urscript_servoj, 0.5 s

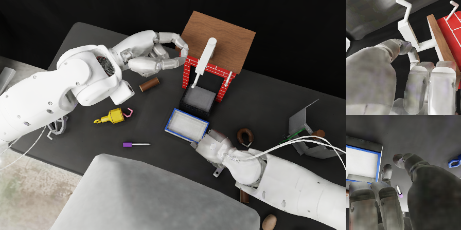R joints 94 -36 -46 94 -127 -19 -9, 367 -65 53, 16 11 -98, -58 -79 -18, 12, tips -42 -88 192, -40 -103 191, -22 -78 96, -3 -81 91, 17 -87 82. L joints 54 -52 41 107 -42 -2 -13, 481 42 414, 0 -100 -8, 94 2 -34, 0, tips -34 98 185, -35 103 186, -17 82 97, 2 84 90, 22 86 82. Camera 197 -12 875, 30 9 -95, 28 -96 0
servoj([1.6468, -0.6365, -0.8026, 1.6436, -2.2105, -0.3317, -0.1510]) # right
rq_move(223) # right
set_thumb([-0.042, -0.088, 0.192]) # right
set_index([-0.040, -0.103, 0.191]) # right
set_middle([-0.022, -0.078, 0.096]) # right
set_ring([-0.003, -0.081, 0.091]) # right
set_little([0.017, -0.087, 0.082]) # right
servoj([0.9353, -0.9145, 0.7209, 1.8762, -0.7276, -0.0434, -0.2351]) # left
rq_move(255) # left
set_thumb([-0.034, 0.098, 0.185]) # left
set_index([-0.035, 0.103, 0.186]) # left
set_middle([-0.017, 0.082, 0.097]) # left
set_ring([0.002, 0.084, 0.090]) # left
set_little([0.022, 0.086, 0.082]) # left

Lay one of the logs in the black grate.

servoj([1.3958, -0.9279, -0.7615, 1.8548, -2.2186, -0.5818, -0.6714]) # right
rq_move(171) # right
set_thumb([-0.046, -0.080, 0.196]) # right
set_index([-0.044, -0.113, 0.195]) # right
